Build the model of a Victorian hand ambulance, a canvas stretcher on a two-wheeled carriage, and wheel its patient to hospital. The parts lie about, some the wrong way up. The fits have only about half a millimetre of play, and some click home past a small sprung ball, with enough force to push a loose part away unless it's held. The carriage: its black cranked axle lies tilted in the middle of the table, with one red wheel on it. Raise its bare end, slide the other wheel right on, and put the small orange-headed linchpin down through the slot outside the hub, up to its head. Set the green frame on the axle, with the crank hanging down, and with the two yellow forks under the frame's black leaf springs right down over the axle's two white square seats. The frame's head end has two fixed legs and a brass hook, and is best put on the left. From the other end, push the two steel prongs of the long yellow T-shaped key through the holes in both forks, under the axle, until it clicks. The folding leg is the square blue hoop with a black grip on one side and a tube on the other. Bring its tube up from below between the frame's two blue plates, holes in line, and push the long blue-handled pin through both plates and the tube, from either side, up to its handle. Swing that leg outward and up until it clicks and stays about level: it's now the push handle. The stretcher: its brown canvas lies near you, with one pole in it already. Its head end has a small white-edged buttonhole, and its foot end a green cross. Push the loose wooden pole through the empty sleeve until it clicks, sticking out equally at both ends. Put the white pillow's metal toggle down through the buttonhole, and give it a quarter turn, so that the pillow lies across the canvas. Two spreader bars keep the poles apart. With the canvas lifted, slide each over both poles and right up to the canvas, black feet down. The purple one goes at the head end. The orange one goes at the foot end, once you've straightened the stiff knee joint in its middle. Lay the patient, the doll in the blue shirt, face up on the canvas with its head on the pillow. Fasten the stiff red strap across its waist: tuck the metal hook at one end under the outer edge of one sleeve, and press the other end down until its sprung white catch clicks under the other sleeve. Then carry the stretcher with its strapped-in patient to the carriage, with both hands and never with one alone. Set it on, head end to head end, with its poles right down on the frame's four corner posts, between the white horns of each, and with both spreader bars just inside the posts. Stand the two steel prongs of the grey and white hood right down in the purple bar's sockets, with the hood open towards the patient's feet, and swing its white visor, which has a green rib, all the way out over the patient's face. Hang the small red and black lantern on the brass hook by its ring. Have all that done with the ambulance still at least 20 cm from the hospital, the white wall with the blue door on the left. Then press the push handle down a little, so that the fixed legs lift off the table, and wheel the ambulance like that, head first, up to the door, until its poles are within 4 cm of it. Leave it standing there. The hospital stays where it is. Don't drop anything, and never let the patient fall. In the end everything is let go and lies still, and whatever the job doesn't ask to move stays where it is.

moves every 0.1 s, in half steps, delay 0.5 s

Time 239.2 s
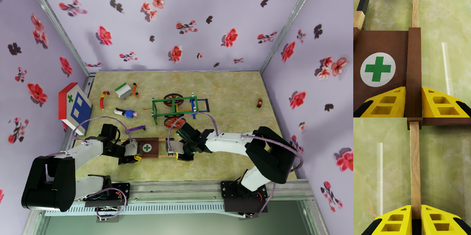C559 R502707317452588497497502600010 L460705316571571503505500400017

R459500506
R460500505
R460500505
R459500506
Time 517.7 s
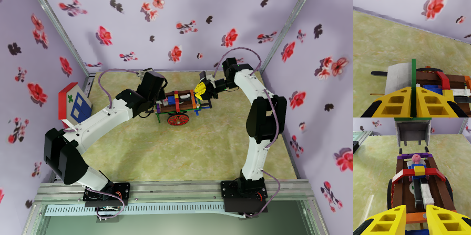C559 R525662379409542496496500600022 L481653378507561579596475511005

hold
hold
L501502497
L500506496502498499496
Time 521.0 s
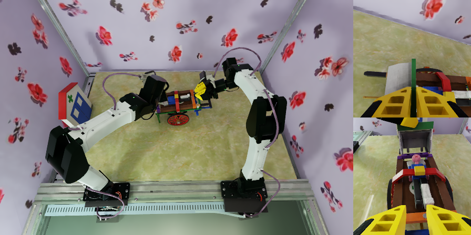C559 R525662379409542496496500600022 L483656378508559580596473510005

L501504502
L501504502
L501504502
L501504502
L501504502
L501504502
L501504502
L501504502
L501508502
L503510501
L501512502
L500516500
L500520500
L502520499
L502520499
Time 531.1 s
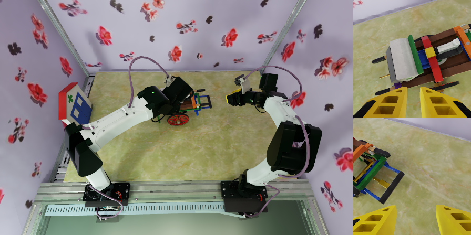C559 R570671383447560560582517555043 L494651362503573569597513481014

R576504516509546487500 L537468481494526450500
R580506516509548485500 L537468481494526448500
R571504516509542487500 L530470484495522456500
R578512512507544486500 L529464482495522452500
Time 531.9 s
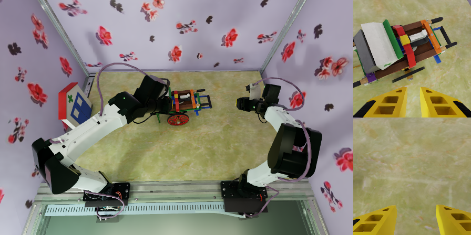C559 R590684382483569570598513512043 L494651356543572554590472467014

R575522510505542487500 L527456481497522451500
R580528507503546488500 L527454477496524449500
R586528509502548486500 L528450474497526446500
R575522510505542487500 L525454478498524453500
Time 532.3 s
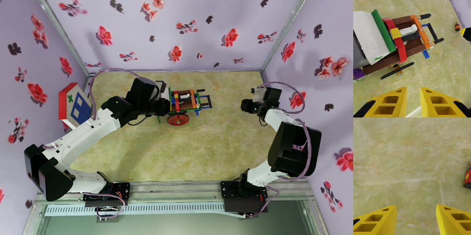C559 R600690382499571570599509492043 L495651353559565547581454463014

R566524520505534487500 L523450474499524450500
R556516531508526488500 L523448474498526448500
R549512535509520487500 L519450474500524452500
R544492533512516488500 L518446472498526448500
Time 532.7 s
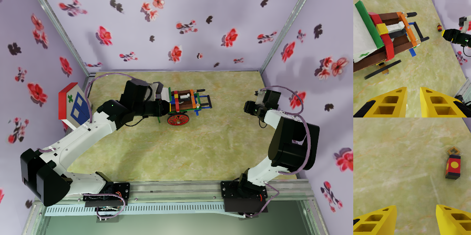C559 R608697382512574566596507475043 L496651350572557540569439461014

R538468535516514486500 L520442467498528444500
R536458534518512487500 L516444462498532439500
R532460531516510488500 L515440460498532437500
R529466529515510489500 L513436461500532438500
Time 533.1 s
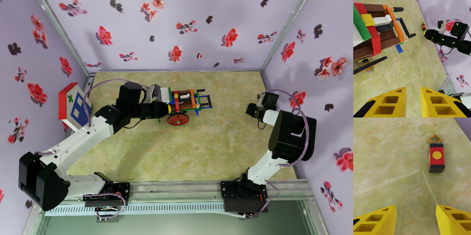C559 R612705381518577561594505466043 L496651348582547534558428462014

R528466527513510490500 L513432461504532441500
R524470524513508490500 L509436467507528453500
R517482514508506494500 L506444471507528457500
R509494505 L504456472503526459500
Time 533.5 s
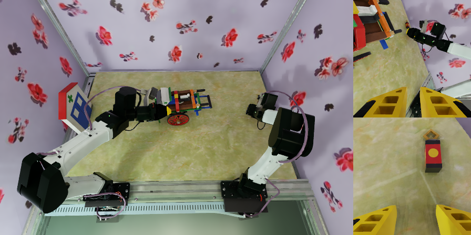C559 R613705383520576562594504465043 L497652345592530525538415465014

L502468471500526462500
L499470470500524467500
L499464474506520475500
L496466478510514482500
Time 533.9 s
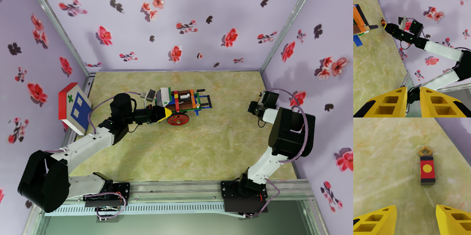C559 R616701386525572565592502462043 L499646342598509518515408464014

L496474482510512489500
L497488484506510495500
L499494487505510497500
L497498488504508498500
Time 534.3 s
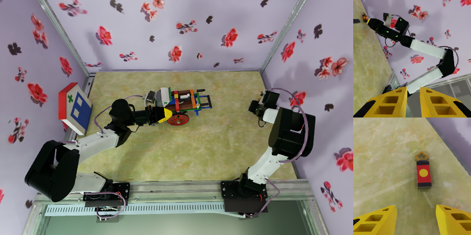C559 R617701386526571565592502461043 L499645340599495511499405468014

L498500492504508498500
L497502495
L499504498
L499502498
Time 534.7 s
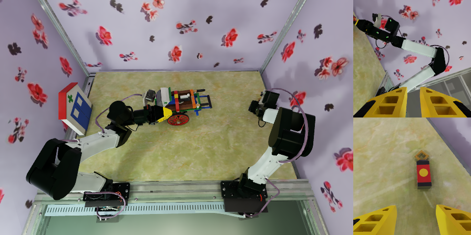C559 R617701386526571565592502461043 L499642339599491509494406465014

hold
hold
hold
hold
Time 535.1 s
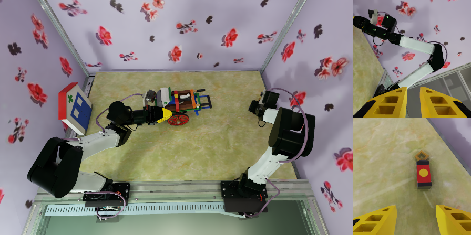C559 R617701386526571565592502461043 L499642338599490505492407464014

R510508507499498498500
R521514512
R530520517
R531518519502496495500
R519508518504494494500
R511502519505494496500
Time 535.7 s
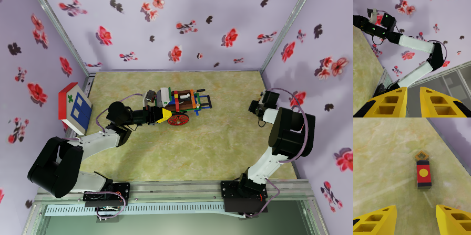C559 R617701386526571565592502461043 L499642338599490505492407464014

R507500521505494496500
R507498519505494497500
R505502515505496496500
R505506515503496497500
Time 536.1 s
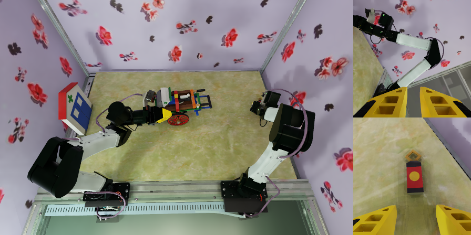C559 R622706388528573563591501459043 L499642338599490505492407464014

R505506515503496497500
R506504517503496497500
R506504517503496497500
R506504517503496497500
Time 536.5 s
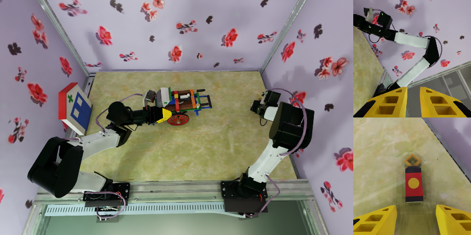C559 R623707390527572564591501460043 L499642338599490505492407464014

R503502512503496497500
R503500507503496497500
R503496505503496497500
R501496506503496497500
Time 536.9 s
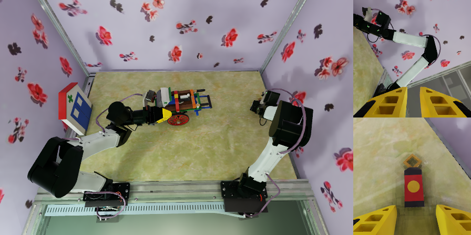C559 R623709391527572564591501460043 L499642338599490505492407464014

R500496504503496497500
R502496504503496497500
hold
hold
